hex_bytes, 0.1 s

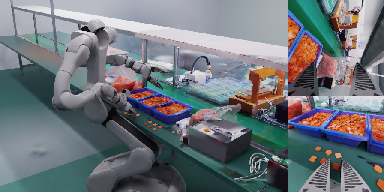R -76 835 1946, 40 66 63, 84 1 -54, 31. L 143 612 1987, 87 34 -35, 33 -94 -11, 119. Camera 869, 0 34 94, 100 0 0

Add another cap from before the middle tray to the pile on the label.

7F580480B800800800BA9800800800800800800026
